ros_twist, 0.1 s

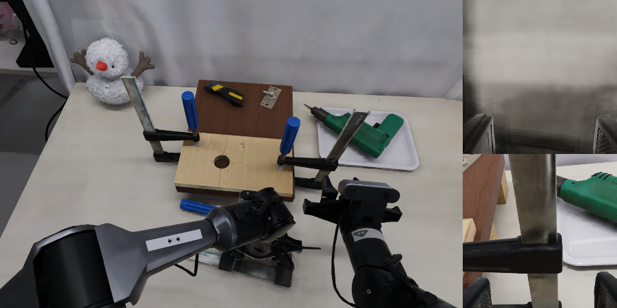R 356 -220 160, 92 4 -40, 3 -100 -3, 49. L 242 -70 33, -2 2 -100, 0 -100 -1, 51. Camera 90 -34 664, 53 6 -85, 11 -99 0

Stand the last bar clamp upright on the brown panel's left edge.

right_twist: {linear: {x: 0.000, y: 0.000, z: 0.000}, angular: {x: 0.00, y: 0.00, z: 0.00}}
right_gripper: {position: 0.050}
left_twist: {linear: {x: -0.026, y: 0.120, z: 0.008}, angular: {x: -0.30, y: 0.30, z: 1.78}}
left_gripper: {position: 0.050}
